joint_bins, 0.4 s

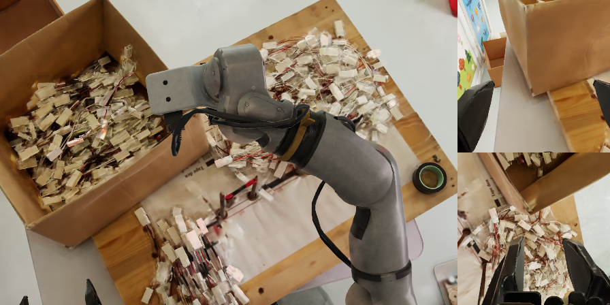R joints -124 -43 86 33 24 57 87, 363 -93 207, 29 6 -95, 91 -32 26, 33. L joints 31 60 72 -51 -105 55 11, 231 215 147, 92 -23 -32, -24 -97 1, 82. Camera 107 19 873, 25 -14 -96, -48 -87 0

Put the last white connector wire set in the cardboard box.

130 101 155 94 171 135 104 102 128 128 128 128 128 128 128 255
